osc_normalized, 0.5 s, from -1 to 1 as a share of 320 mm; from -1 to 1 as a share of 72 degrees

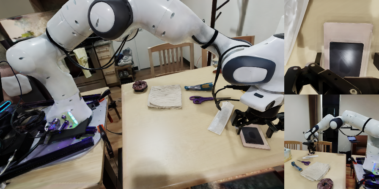R 694 -314 7, -1 0 -100, 89 -46 -1, 88. Camera 304 -603 471, 6 84 -53, 97 -17 -17

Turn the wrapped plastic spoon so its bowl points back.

[-0.005, 0.002, 0.025, 0.001, 0.001, -0.001, -1.00]
